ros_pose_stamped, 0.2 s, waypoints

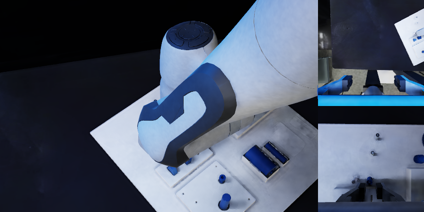R 516 -114 47, 0 -1 -100, 45 -89 1, 19. L 321 258 307, -4 0 -100, 0 -100 0, 78. Camera 128 27 750, 54 -13 -83, -23 -97 0
right_pose: {position: {x: 0.5159, y: -0.1144, z: 0.0466}, orientation: {x: 0.973, y: 0.232, z: 0.001, w: 0.007}}
right_gripper: {position: 0.0190}
left_pose: {position: {x: 0.3207, y: 0.2576, z: 0.3071}, orientation: {x: 1.000, y: -0.002, z: -0.020, w: 0.002}}
left_gripper: {position: 0.0780}

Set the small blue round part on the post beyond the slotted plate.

right_pose: {position: {x: 0.5150, y: -0.1121, z: 0.0469}, orientation: {x: 0.973, y: 0.231, z: 0.000, w: 0.003}}
right_gripper: {position: 0.0187}
